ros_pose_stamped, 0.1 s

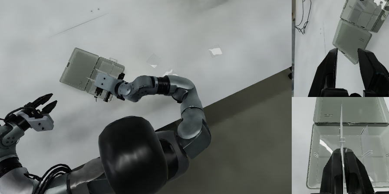R 290 58 89, 54 53 -66, 71 -70 1, 2. L 284 225 187, 43 -71 -55, -68 14 -72, 26. Camera 94 -35 846, 11 -5 -99, -39 -92 0
right_pose: {position: {x: 0.2902, y: 0.0581, z: 0.0891}, orientation: {x: -0.839, y: -0.351, z: -0.385, w: 0.157}}
right_gripper: {position: 0.0016}
left_pose: {position: {x: 0.2841, y: 0.2251, z: 0.1866}, orientation: {x: -0.451, y: 0.756, z: -0.474, w: 0.003}}
left_gripper: {position: 0.0263}

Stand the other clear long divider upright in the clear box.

right_pose: {position: {x: 0.2886, y: 0.0552, z: 0.0848}, orientation: {x: -0.840, y: -0.350, z: -0.384, w: 0.156}}
right_gripper: {position: 0.0000}
left_pose: {position: {x: 0.2843, y: 0.2252, z: 0.1866}, orientation: {x: -0.451, y: 0.756, z: -0.475, w: 0.002}}
left_gripper: {position: 0.0264}
